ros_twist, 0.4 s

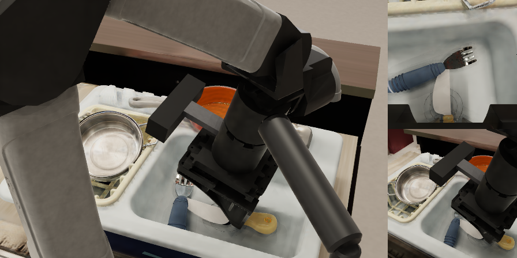R 230 -114 42, 14 30 -94, 99 -13 11, 34. Camera -217 -210 510, 75 28 -60, 35 -94 0

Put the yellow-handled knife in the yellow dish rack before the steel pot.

twist: {linear: {x: 0.003, y: -0.001, z: 0.002}, angular: {x: -0.01, y: -0.01, z: 0.00}}
gripper: {position: 0.031}
